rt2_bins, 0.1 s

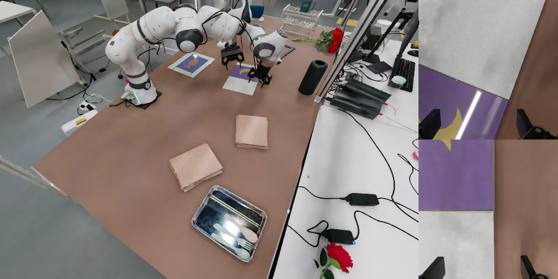R 579 -79 25, -22 3 -97, 97 15 -21, 88. L 395 -31 63, 24 2 -97, -87 -43 -22, 88. Camera 819 -1102 767, -30 51 -80, 87 50 -1

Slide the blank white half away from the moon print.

0 128 128 128 128 128 128 1 125 117 125 128 130 115 0
